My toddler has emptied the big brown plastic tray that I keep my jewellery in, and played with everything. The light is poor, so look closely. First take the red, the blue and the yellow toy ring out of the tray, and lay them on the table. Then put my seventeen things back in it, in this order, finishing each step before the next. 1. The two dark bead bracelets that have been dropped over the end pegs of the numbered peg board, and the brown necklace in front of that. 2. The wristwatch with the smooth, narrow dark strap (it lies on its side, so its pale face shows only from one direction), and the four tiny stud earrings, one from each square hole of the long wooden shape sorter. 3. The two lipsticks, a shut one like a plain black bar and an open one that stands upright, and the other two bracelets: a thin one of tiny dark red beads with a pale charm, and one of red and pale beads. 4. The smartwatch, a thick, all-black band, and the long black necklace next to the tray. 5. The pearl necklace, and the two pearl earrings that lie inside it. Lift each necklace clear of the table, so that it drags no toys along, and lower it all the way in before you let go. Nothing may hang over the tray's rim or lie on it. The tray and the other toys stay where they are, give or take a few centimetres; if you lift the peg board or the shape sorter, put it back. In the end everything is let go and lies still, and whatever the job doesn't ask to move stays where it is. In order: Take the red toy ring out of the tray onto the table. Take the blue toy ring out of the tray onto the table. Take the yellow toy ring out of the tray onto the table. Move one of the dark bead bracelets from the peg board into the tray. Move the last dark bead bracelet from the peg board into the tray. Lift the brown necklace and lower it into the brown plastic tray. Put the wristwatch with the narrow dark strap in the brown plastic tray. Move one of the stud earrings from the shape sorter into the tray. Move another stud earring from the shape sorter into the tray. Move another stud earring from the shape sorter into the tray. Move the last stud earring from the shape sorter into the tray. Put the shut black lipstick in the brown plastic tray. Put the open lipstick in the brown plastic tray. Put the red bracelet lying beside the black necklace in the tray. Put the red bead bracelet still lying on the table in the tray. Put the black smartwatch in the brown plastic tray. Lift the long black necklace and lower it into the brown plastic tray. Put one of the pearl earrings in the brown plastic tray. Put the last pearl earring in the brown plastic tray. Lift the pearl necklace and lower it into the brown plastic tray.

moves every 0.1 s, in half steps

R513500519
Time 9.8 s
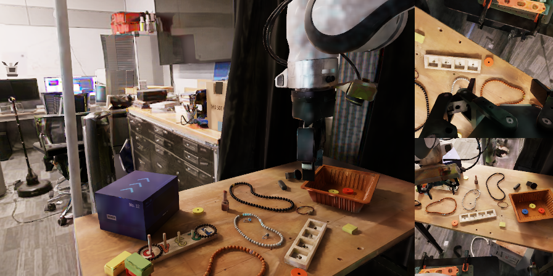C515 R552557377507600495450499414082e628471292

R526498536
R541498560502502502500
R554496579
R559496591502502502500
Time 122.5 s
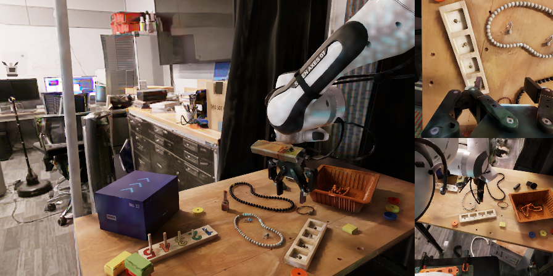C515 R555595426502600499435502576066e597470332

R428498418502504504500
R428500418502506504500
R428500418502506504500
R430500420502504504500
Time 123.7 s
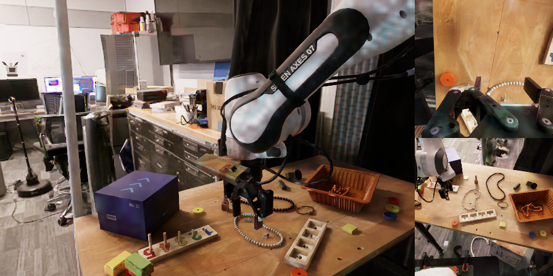C515 R520595397501600500441501580066e593469325

R430502426500506504500
R428502428500506502500
R426502432
R424504434500506502500
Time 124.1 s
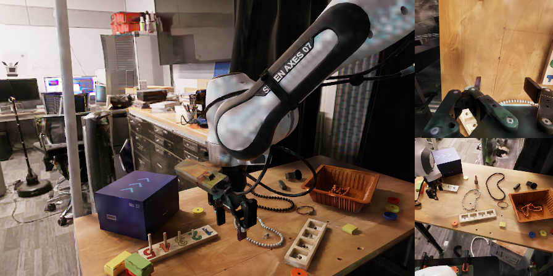C515 R510594386501600501443500582066e591469323

R423506436
R423508436
R423508436498506500500
R423508436496506500500
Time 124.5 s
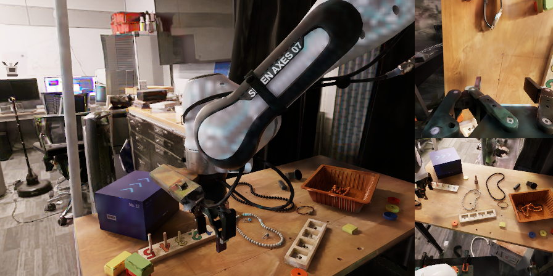C515 R498594377500600502444498583066e587470323

R424508434496506500500
R424508434496506498500
R427510436496506498500
R435512440496506498500
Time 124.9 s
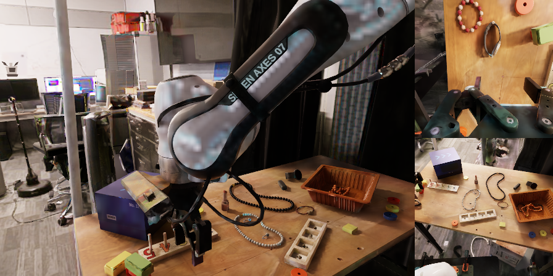C515 R487594368499600502446498584066e582472323

R447512451496504498500
R468512466496504498500
R477516475496502498500
R483520477
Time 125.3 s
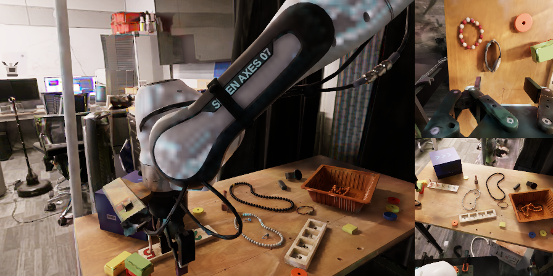C515 R481595364499600502447498585066e578474323

R485522477
R485524475
R485522477
R485520479496502500500
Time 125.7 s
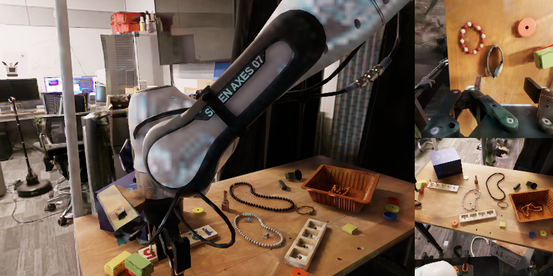C515 R479598362500600501447499585066e575475323

R485518481
R487518483
R491520485
R493516486
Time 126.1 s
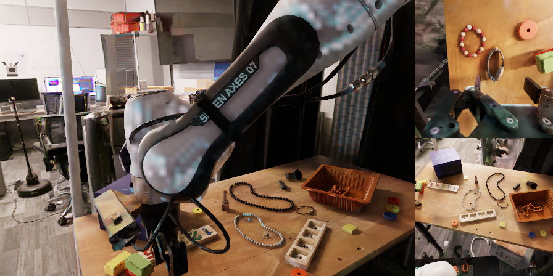C515 R478600362501600501448500585066e574475324

R493512488
R493508488
R493506488
R495506488
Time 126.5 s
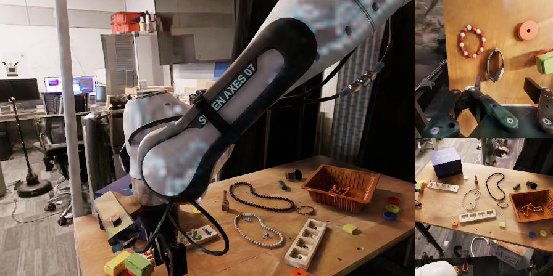C515 R478600361501600501448500585066e573476324

R495508488
R497508488
R498506494
R502504498
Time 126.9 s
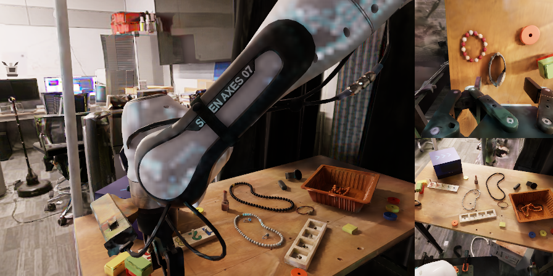C515 R477601360500600500448500586066e573476323

R504500502
R504500502
R504498500
R504498498
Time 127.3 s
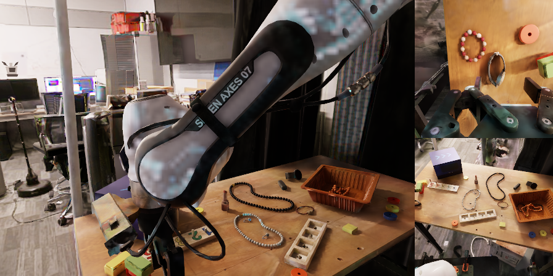C515 R477601360500600500449500586066e573476323

R504498498
R504498498
R504498498
R504498498
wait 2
R502496500
R502496500
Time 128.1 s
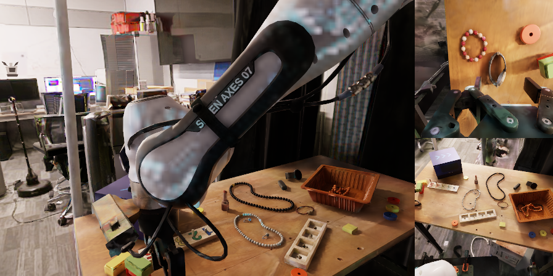C515 R477601360500600500448500585066e573476323

hold
hold
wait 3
R498522500
R498540500500496498500
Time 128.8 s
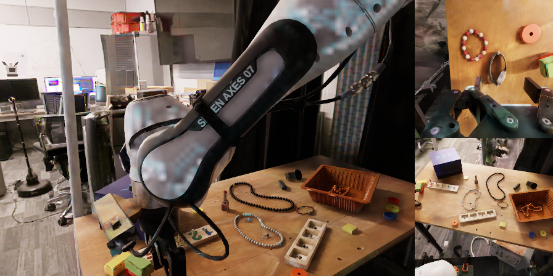C515 R477601360500600500448500585066e573476323

R498540500
R494546502
R490548503500496500500
R490540503
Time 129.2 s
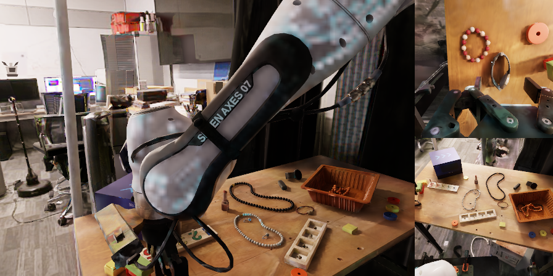C515 R478607360500600500446500584066e571477324

R490538503
R492536502
R492528502
R492528502
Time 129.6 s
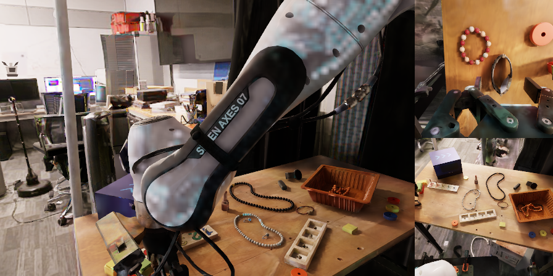C515 R478610360500600500446500584066e569478325

R492528502
R492524502
R492524502
R492524502
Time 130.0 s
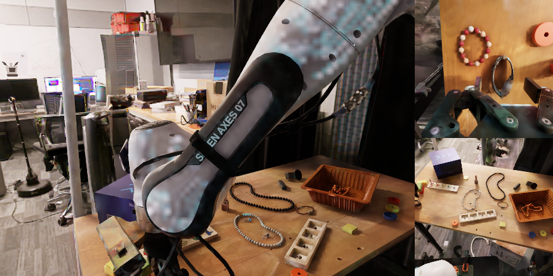C515 R478612360500600500446500584066e568479325

R492524502
R492524502
R492522502
R492518502
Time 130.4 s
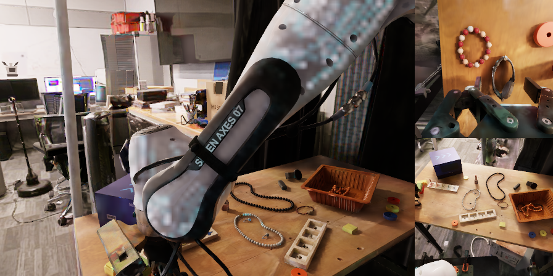C515 R478614360500600500446500584066e567479325

R492516502
R492514502
R492512502
R492510502
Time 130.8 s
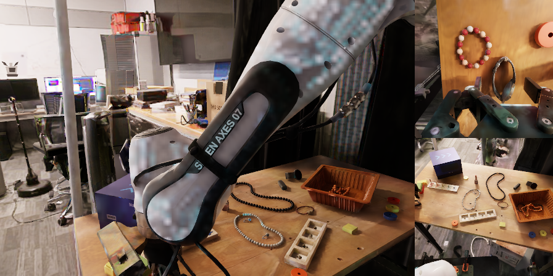C515 R478615360500600500446500584066e567480325

R492508502500498500460
R492504504500498500460
R492500502500500500460
R494498502500500500460
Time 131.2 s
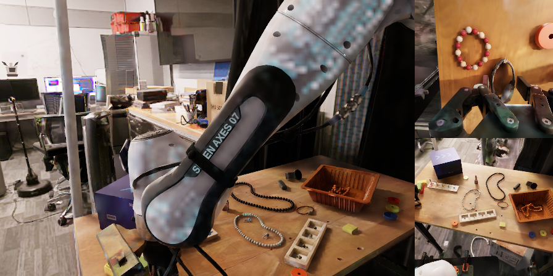C515 R477616360500600500445500584040e566481326

R496498500500500500460
R500498500500500498464
R500498498500500498464
R502498498500500498465
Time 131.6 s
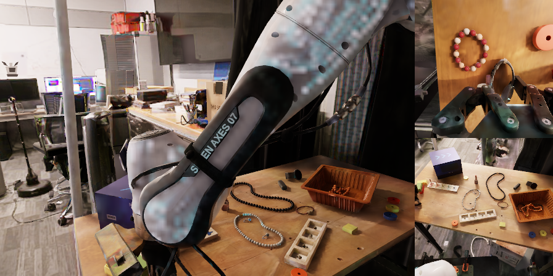C515 R477616360500600500445500584036e565481326

hold
R504498498
R504498498
hold
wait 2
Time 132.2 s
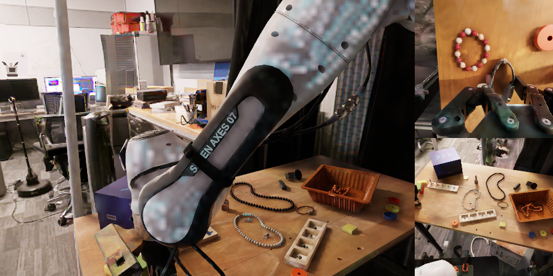C515 R477616360500600499445501584036e565481326

hold
hold
R502474502
R502448502
R506412504
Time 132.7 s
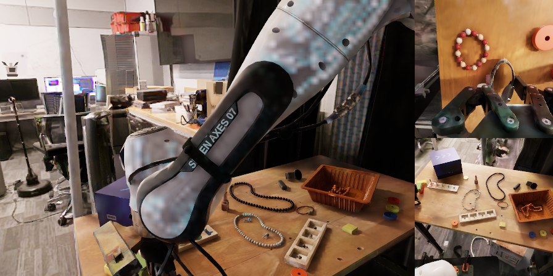C515 R476613360501600499445501584036e567480325

R512384507
R531386518
R548400531
R572434546
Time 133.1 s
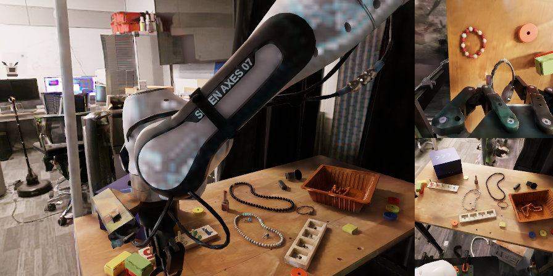C515 R478597362501600499446501584036e574475323

R587464555
R599488558
R603498558500494500490
R601500556502494502490
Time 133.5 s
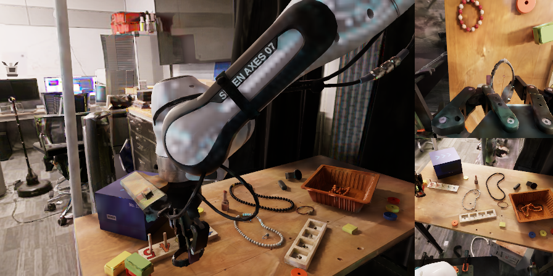C515 R490595371502600499446502584036e581472323

R597498554502494504490
R595496553502494504490
R593496555502494506490
R591496555504494506490
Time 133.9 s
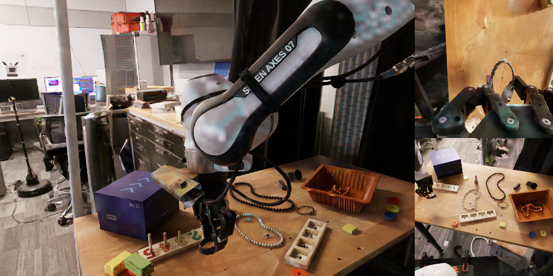C515 R503594380503600498445503584036e587470323

R591498557504496506490
R589498555504496506490
R589498555504494506490
R589498555504494504490
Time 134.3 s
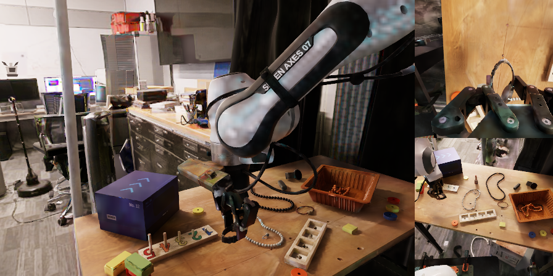C515 R515594388502600498445503583036e592469324

R589500555504494504490
R587500555504496504490
R587500555504496506490
R585500555504494506490
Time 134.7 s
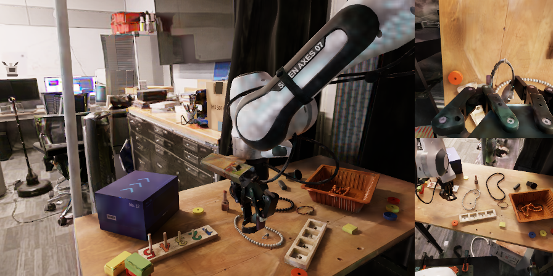C515 R527594397503600498444503583036e596469324

R587498555504494506490
R587498555504494504490
R585498555506494504490
R585500555506494504490
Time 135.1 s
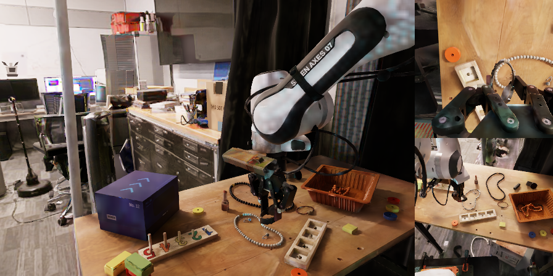C515 R539594406502600498444503583036e599468325

R585500555506494504490
R585500555504496504490
R585500555504496504490
R585500557504494504490
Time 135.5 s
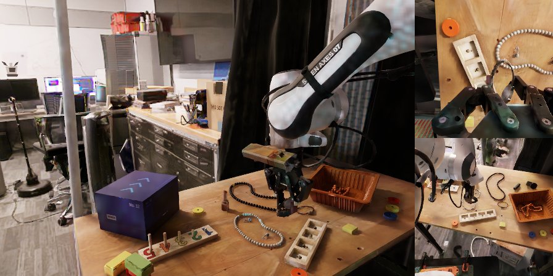C515 R552594414502600498443503582036e601468326

R583500559504494504490
R581500561506494504490
R579500564506496504490
R576502566504496504490
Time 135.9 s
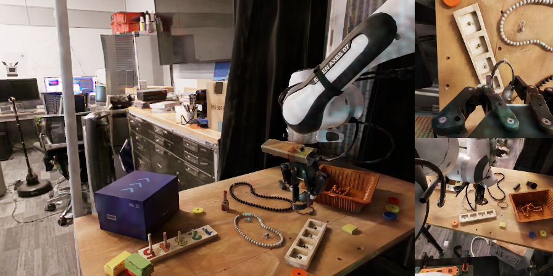C515 R564594421501600498442502581036e603468327

R576504568
R576506570
R576506572
R578508572
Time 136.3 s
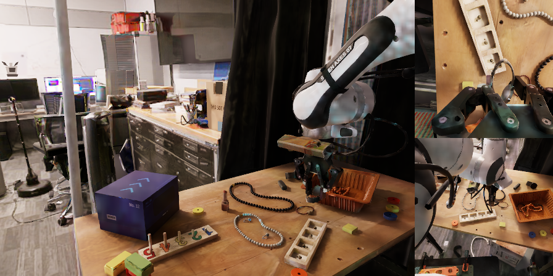C515 R576593430501600499441501581035e603469330

R578508570502496502490
R578508570
R578506568
R578506568
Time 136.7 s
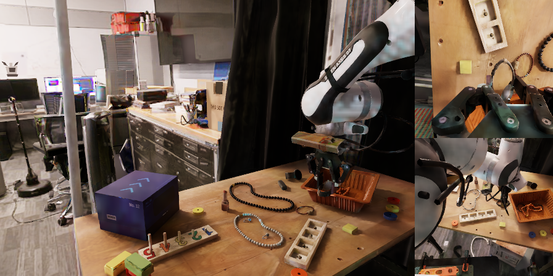C515 R588593439500600500441500581035e602471335

R580506569
R582506569500496500490
R582506569
R582506569
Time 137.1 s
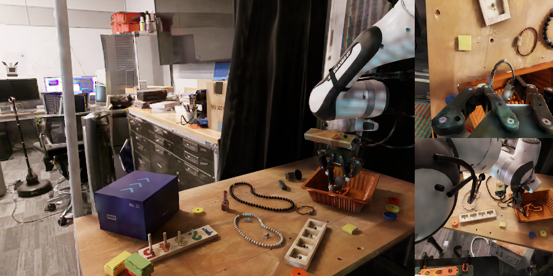C515 R600593447500600500440500580035e601473341

R582506569
R582512571
R582520571500496500490
R573542564
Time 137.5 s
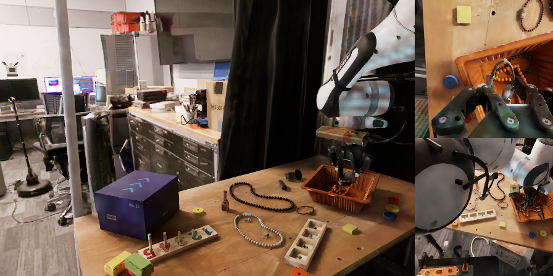C515 R611594456500600500440500580035e600476348

R563556556
R544554543
R526556532
R513552527
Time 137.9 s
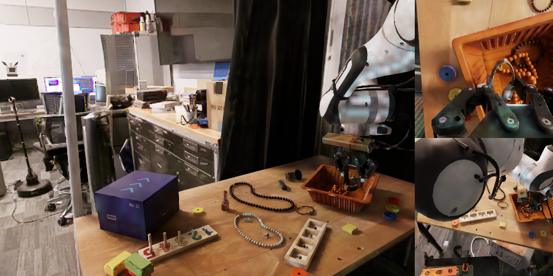C515 R618601459501600498440502580035e598481355

R509548523
R509542521
R511532519
R511526519
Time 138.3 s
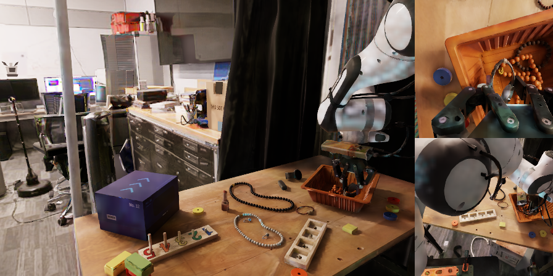C515 R618607460501600498439503579035e597484359

R509524519506498502490
R507524516506498502490
R507524516506498502490
R509524515
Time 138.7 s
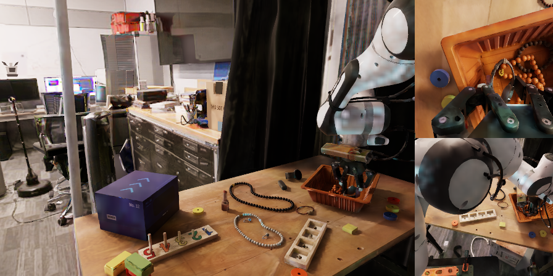C515 R618609460501600498439502579035e597485360

R509524515
R509518515
R509512515
R507508514506498502515
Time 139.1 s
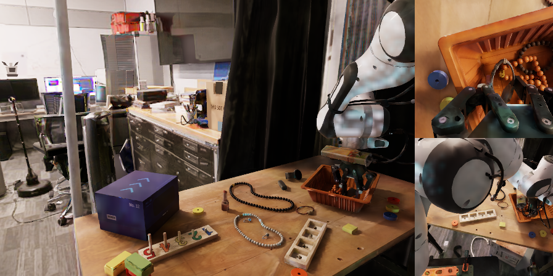C515 R618611461501600498439502579035e596486361

R507506514506498502515
R507506510504498500515
R506504506502498500509
R502504504
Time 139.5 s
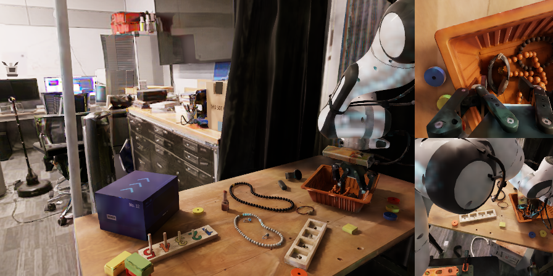C515 R619612462500600500438500579050e597486362

hold
hold
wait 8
R500474498
R500448498
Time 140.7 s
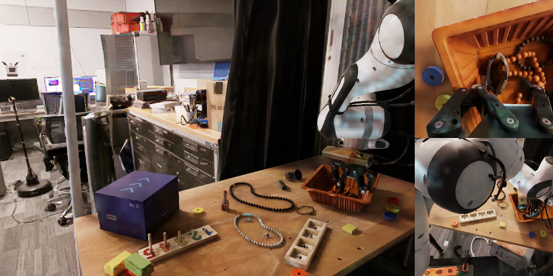C515 R619611463500600500438500578050e597486361

R491420489
R481398475
R463404452496496500464
R444418435496492498464
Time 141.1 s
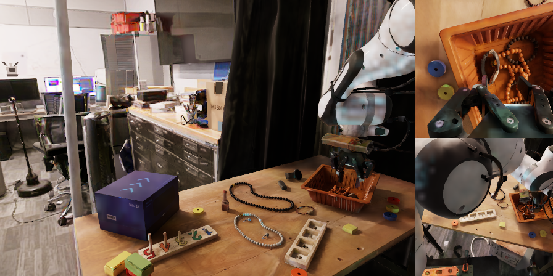C515 R616600464499600502436498577043e598482356

R430448418496488498467
R425474406496488498477
R424490400496488498486
R427494400496488498495
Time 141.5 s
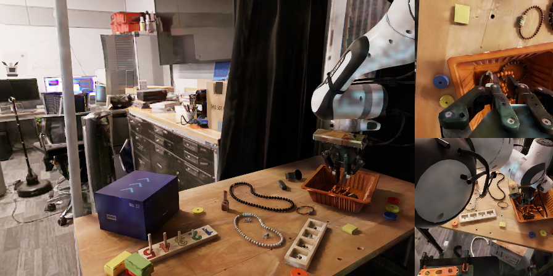C515 R605596455500600500431500572014e599477348

R427494406500488498500
R427494408500488500500
R425494410502488500500
R427494410502488500500
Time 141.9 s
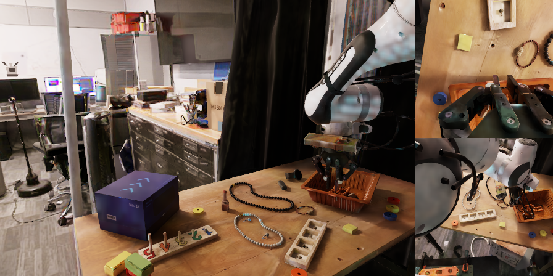C515 R593596445500600499425501567014e600473341

R427494410502488500500
R427494410502488500500
R431506414502486500500
R438514422502486498500
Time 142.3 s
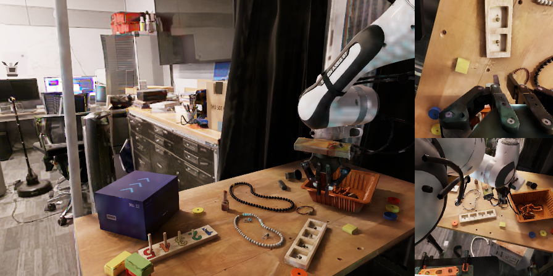C515 R582596435499600499420500560014e601471335

R456516435502490498500
R471526450502494498500
R484530463
R490534469
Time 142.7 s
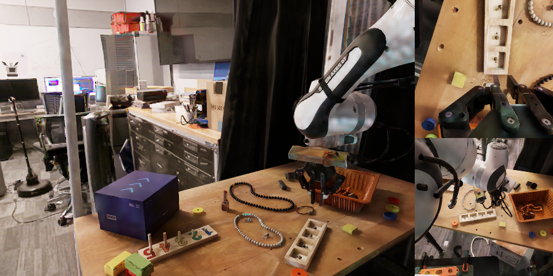C515 R577600429500600499418500557014e601470333

R491532473
R491530477
R491526481
R493524484
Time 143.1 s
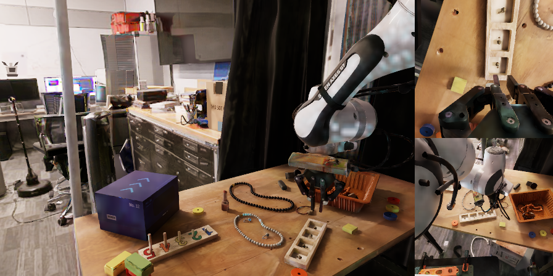C515 R576604428500600500417500556014e600470334

R493524486
R493524488
R493526488
R493520488
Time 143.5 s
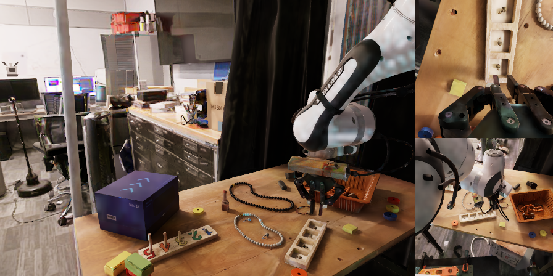C515 R576606428500600500417500556014e599471335

R495516488
R495510488
R495506488
R495504488
R495504488
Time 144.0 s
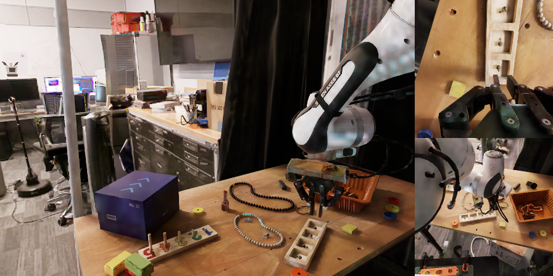C515 R576607427501600500418501557014e598471336

R495504488
R496502492
R498500494
R502496498
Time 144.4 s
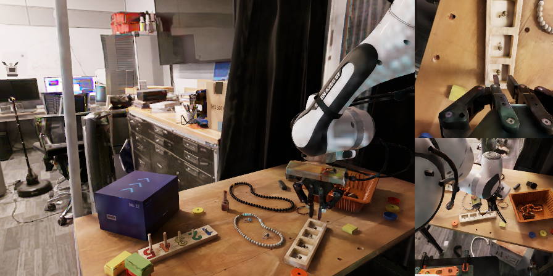C515 R575608426501600500418501557014e598471335

R502496500
R502496500
R500496498
R500496498
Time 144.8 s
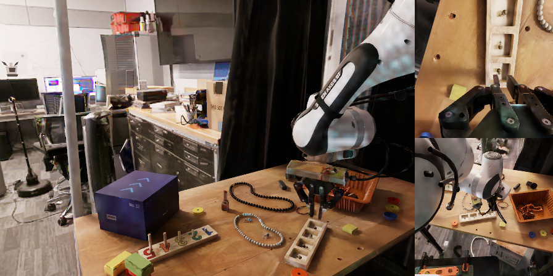C515 R575608426500600500418500558014e598471335

hold
hold
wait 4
R500514500
R498526498
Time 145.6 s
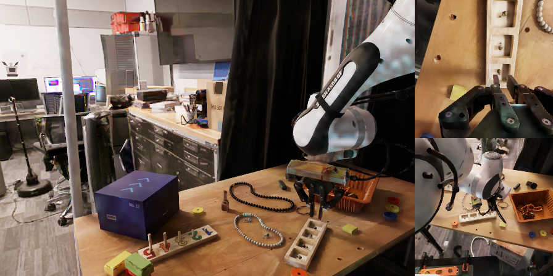C515 R575608426500600500418500558014e599471335

R498526500
R498532502
R496534506
R496530506
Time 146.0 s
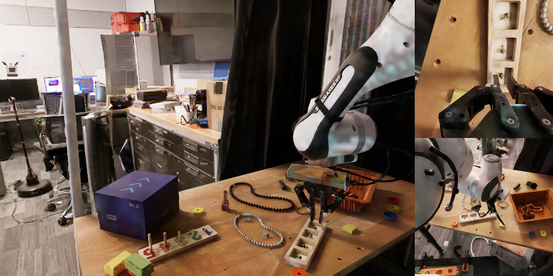C515 R575611425500600500419500558014e598471336

R496530508
R496530508
R498524508
R498524508
